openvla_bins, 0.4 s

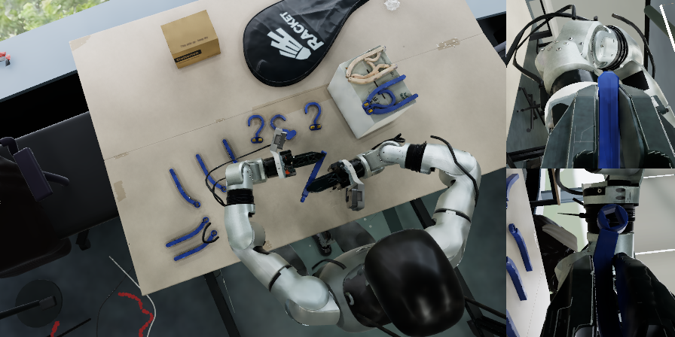R 136 48 809, -91 39 -13, 2 -28 -96, 11. L 156 -29 812, 97 -23 -10, -10 1 -99, 9. Camera 942, 0 -18 -98

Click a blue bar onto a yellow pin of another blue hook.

128 128 128 128 128 128 0 128 128 127 128 129 128 68
